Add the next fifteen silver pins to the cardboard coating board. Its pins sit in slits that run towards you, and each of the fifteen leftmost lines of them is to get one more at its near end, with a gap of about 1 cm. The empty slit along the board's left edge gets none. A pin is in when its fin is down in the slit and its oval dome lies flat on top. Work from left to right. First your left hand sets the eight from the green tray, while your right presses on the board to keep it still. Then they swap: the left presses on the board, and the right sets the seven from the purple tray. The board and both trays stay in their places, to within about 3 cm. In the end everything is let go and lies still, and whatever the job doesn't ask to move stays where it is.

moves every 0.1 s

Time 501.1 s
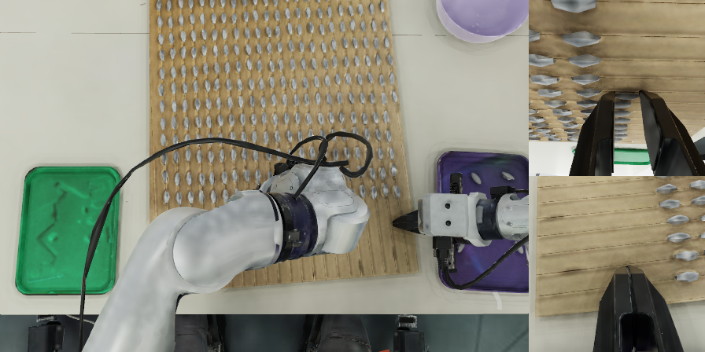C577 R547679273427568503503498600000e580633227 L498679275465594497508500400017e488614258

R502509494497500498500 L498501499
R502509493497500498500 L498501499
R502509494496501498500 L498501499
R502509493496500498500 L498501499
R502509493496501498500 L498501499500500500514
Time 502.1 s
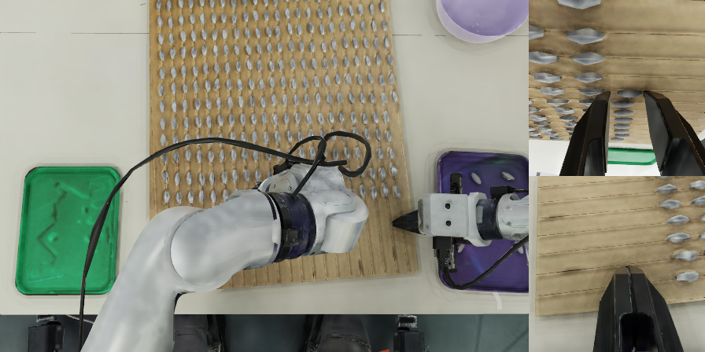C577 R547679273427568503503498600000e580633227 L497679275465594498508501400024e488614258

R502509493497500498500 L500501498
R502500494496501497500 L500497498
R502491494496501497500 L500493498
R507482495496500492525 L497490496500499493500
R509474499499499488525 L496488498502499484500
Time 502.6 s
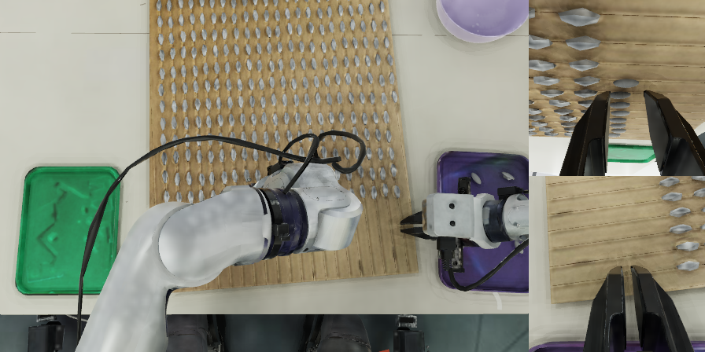C577 R550676272433574502504501600014e582629226 L494678274468595496511500401024e484613259

R517470502500499483518 L494489494502500478500
R521470503500498483500 L498490489503502476500
R515480502500499489500 L504492490502503483500
R519482502499499489500e502479503 L503492490502503483476
R525479502499499487500e502476503 L500492493504503482476
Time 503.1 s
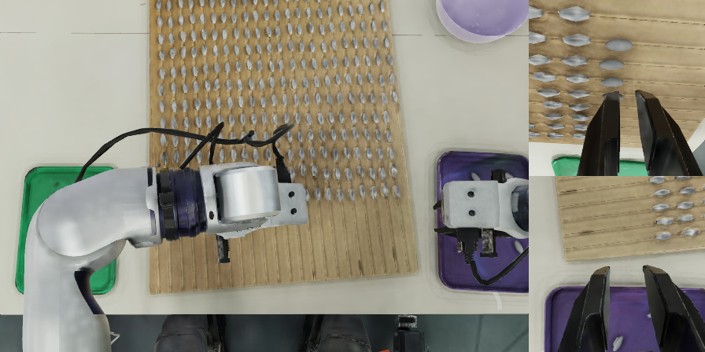C577 R558664274450587502502499600024e584618226 L488676271491600498514500401006e462613261

R524481502499500488500 L498493494503501483489e462489492
R524484500498500488500 L501493493504503482500e464484488
R529481502499500486500 L498495491503502480500
R528483503500500486500 L497497490502502483500
R530483502499501485500 L499496491504503482500
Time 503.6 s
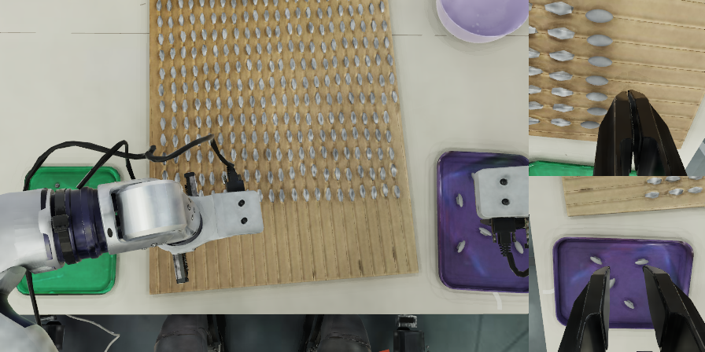C577 R567655275466594501500499600024e584611227 L482676267514599500517498401000e442611254

R532481502499500483500 L495496493506503480500
R526485502499500487500e498485503 L495495497506502484500
R525488501499500486500 L500494496506504482500
R526490499498501484500 L498495494506504480500
R520494499498501487500 L489497494507501477500
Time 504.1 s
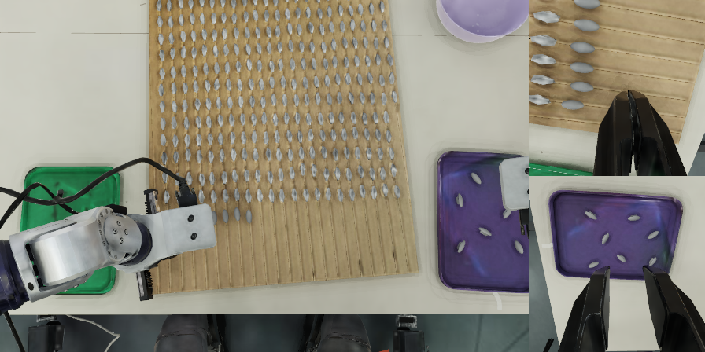C577 R577647277486599502498497600024e583605229 L475677263537593505521497402000e428610239

R514499497497502492500 L494496493508504476500
R507504496497501497500 L495496494509504475500
R505502498 L494496496509504476500
R504501499 L499495500508504483500
R503501500 L499496501507503484500
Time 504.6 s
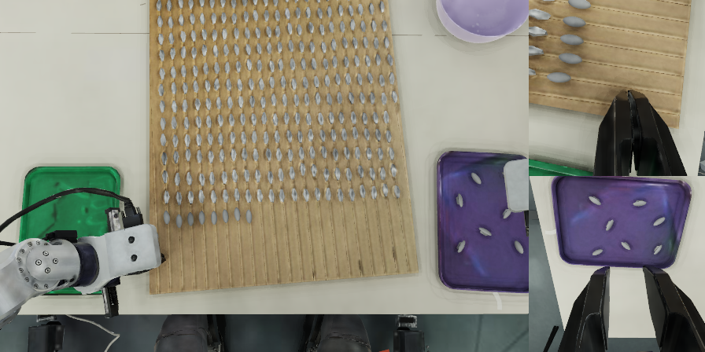C577 R579647276490600500498500600024e583603229 L470678260563577512521498402000e422609226

R503501500 L499499500506502483500
R503501500e499494500 L498500499505501485500
R503501500e498493500 L501499502505501491500
R502502499 L503500501503502496500
R503505497497502500500 L504503501502502498500
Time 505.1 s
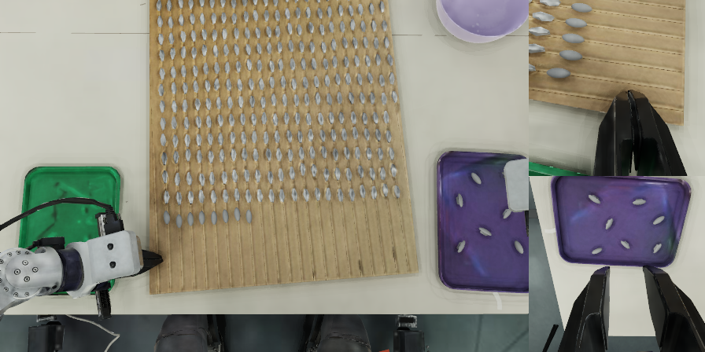C577 R579647276491600500498500600024e583602229 L469679260573567515520500402000e422611225

R502502499 L503505500
L501508499
L500510498
L500509497
L498508496
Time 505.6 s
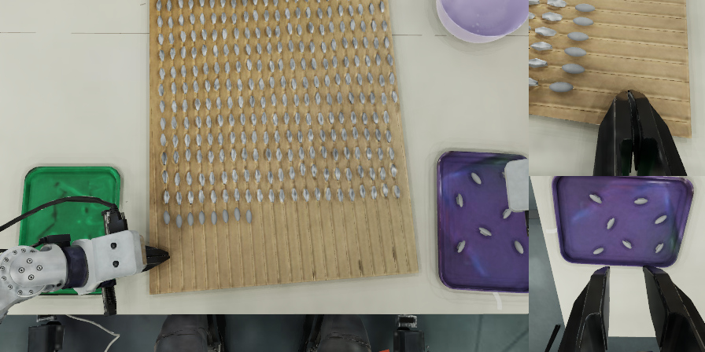C577 R579648276491600499498501600024e583602229 L471679261576563516519502402000e422613226

L497508495498499503500
L497508495498499503500
L497508495497500503500
L497508495497500502500
L497508495497500502500
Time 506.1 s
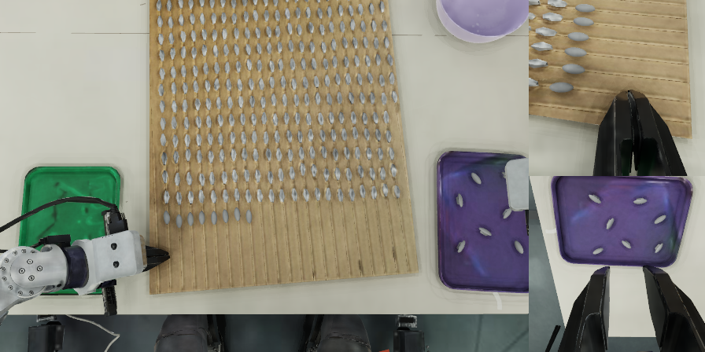C577 R579648276490600499499501600024e583602229 L471679261576563516519503402000e422613226

L497508495497500502500
L497508495497499503500
L497508495497499503500
L497508495497499503500
L496508495497499503500
L496508495497499503500
R505512496501494496500 L496508495497499503500
R509524492501488493500 L496508495497499503500
R512534487501484490500 L496508495497499503500
